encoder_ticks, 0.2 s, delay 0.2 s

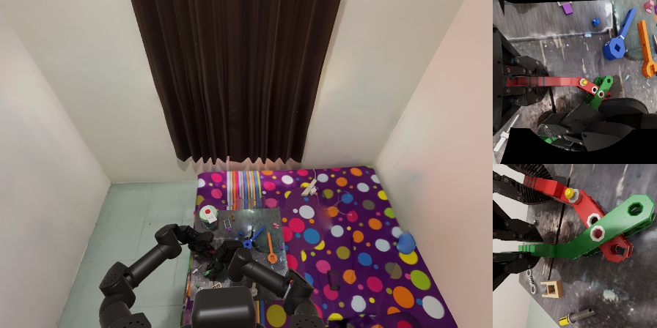R joints -38 -14 62 -92 -162 -40 -69, 356 104 30, -15 48 -86, -95 -30 0, 16. L joints -48 38 -65 -81 2 17 -65, 455 104 24, -9 -50 -86, -99 17 0, 16. Camera -40 -46 1335, 65 -2 -76, 0 -100 2
1611,1886,2757,999,207,1588,1263,16,1500,2484,1306,1126,2071,2245,1305,16

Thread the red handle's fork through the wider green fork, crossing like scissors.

1611,1886,2757,999,207,1588,1263,0,1507,2487,1304,1097,2071,2269,1313,0
